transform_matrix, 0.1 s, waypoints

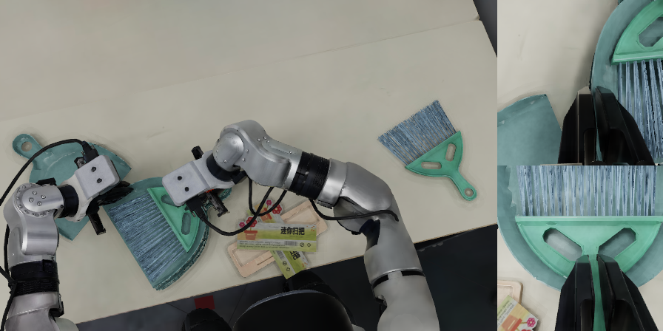R 279 95 89, -24 61 -76, 93 36 -1, 7. L 330 191 79, 17 -69 -70, -97 -25 2, 3. Camera 88 38 937, 26 -6 -96, -23 -97 0
right matrix: -0.267 0.934 -0.238 0.279 0.707 0.358 0.609 0.095 0.654 -0.006 -0.756 0.089; gripper: 0.007
left matrix: 0.186 -0.968 0.167 0.330 -0.677 -0.249 -0.692 0.191 0.712 0.016 -0.702 0.079; gripper: 0.003

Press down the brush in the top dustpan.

right matrix: -0.273 0.932 -0.239 0.280 0.709 0.362 0.605 0.094 0.650 -0.004 -0.760 0.082; gripper: 0.006
left matrix: 0.186 -0.968 0.168 0.331 -0.675 -0.250 -0.694 0.191 0.714 0.016 -0.700 0.079; gripper: 0.000
